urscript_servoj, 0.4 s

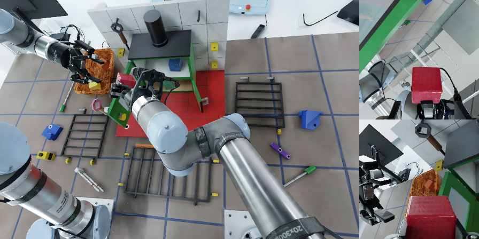R joints 115 -91 118 -182 -74 39, 476 79 404, 66 62 -43, 24 -71 -66, 50. L joints -73 -115 -65 -159 40 28, 525 180 416, -36 -91 -22, 63 -41 66, 62. Camera 160 -198 895, 37 18 -91, 7 -98 -16
servoj([2.0116, -1.5823, 2.0517, -3.1704, -1.2949, 0.6819]) # right
rq_move(109) # right
servoj([-1.2810, -2.0063, -1.1340, -2.7809, 0.6980, 0.4871]) # left
rq_move(73) # left

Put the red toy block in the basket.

servoj([2.0127, -1.5798, 2.0524, -3.1740, -1.2985, 0.6798]) # right
rq_move(227) # right
servoj([-1.3251, -1.9744, -1.1996, -2.7402, 0.6622, 0.4793]) # left
rq_move(75) # left
